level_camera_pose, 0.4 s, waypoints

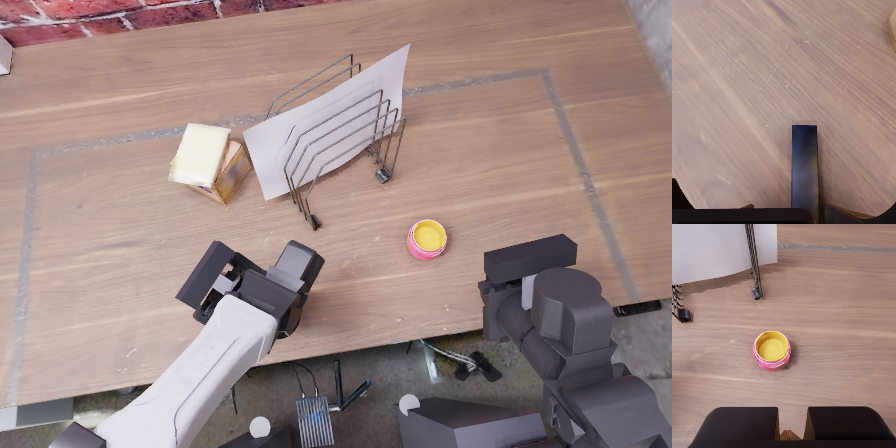R 200 633 116, -17 69 71, 97 0 23, 0. L -159 746 118, -57 77 29, 48 3 88, 62. Camera 773, -2 94 33, 100 2 0
R550658279483569571597500523000 L460687280443577529548503588062

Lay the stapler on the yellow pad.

L457690282444577532551501586060
